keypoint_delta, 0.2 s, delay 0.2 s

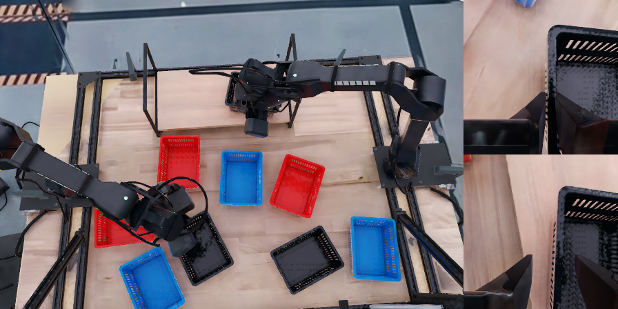R 37 846 460, -42 88 23, 12 -19 97, 30. L -125 890 151, 48 87 6, 47 -20 -86, 5. Camera 966, -1 94 35, 100 1 0

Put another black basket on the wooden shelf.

R544485462504501468477499477 L505458549498500494505499487
